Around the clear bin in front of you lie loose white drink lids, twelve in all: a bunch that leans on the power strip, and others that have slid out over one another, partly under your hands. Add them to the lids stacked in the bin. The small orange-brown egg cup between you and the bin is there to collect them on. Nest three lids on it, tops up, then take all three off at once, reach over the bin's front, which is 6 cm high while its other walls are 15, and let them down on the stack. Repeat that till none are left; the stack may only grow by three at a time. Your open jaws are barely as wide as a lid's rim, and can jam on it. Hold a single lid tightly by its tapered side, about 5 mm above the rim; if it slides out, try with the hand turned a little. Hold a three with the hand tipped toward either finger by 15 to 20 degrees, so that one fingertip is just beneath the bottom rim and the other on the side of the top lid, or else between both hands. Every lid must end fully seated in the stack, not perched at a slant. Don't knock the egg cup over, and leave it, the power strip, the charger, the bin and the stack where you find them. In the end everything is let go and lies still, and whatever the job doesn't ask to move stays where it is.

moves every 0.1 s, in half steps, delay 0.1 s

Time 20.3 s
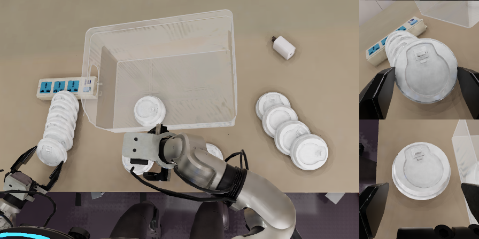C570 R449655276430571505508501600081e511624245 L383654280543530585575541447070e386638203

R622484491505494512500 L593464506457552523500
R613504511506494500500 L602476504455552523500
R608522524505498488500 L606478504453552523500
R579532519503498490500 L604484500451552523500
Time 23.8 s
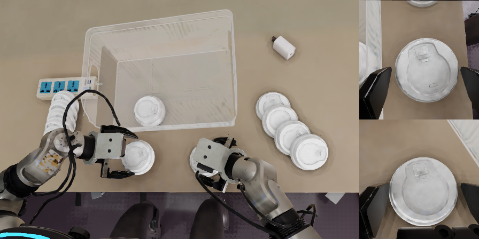C570 R478669276436572527540501592079e523624223 L440656276558582497494500400080e381623250

R496500498500498500492 L450464499502500500500
R496500498500498500492 L416462503518480493500
R496500498500498500492 L404470502531464482500
R498466500500498500492 L400478508545454477500
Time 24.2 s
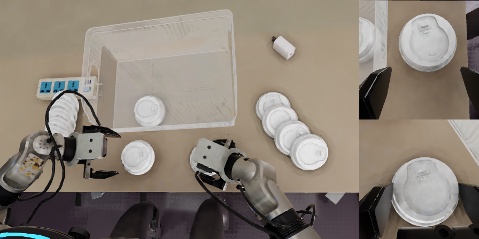C570 R477669276436572527540501592071e524623223 L427654276557582504504503400080e375620241

R498434500500498500495 L409468523559454476500
R493384482505496512495 L406466534563450478500
R484358463507492524506 L398470532563448482500
R469356446512488533500 L388478529559446486500
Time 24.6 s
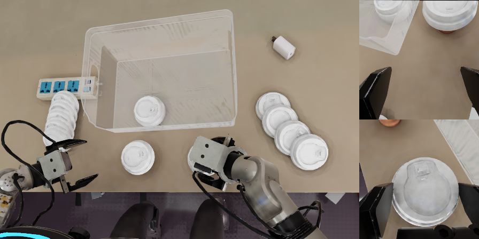C570 R478657274435571527539500592070e526618222 L410653277561567543537524410080e372622214

R453362445516486539500 L387488517553446489500
R424416474511484523500 L387500513547448487500
R402462510508482502500e489516587 L386510509543452487500
R396528528493484482500 L410526507528470492500
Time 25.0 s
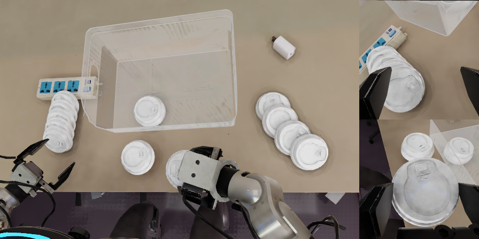C570 R468637268422557526530497595070e527611218 L391652281544542579567543440080e380631201

R405584522474488469500 L436534508514486497500
R441588518474494467500 L470526502
R473570520482502471500 L492518494
R499540512491504483500 L504508492
